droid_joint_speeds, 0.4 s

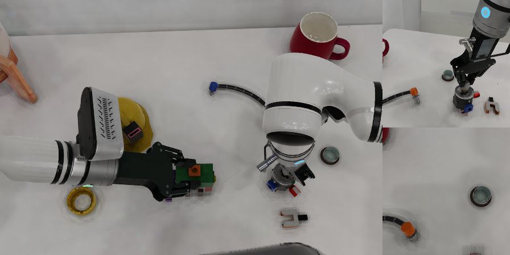R joints 61 95 -143 -85 56 89 135, 327 -181 83, 12 -22 -97, -88 -47 0, 15. L joints -33 -95 123 69 -110 -55 80, 319 -2 134, 2 -82 -57, -100 -7 7, 31. Camera 98 21 775, 43 -5 -90, -12 -99 0

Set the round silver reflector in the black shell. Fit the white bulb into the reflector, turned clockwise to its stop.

[-0.01, 0.01, -0.01, 0.02, -0.01, -0.02, 0.00, 1.00, 0.00, 0.00, 0.00, 0.00, 0.00, 0.00, 0.00, 0.48]
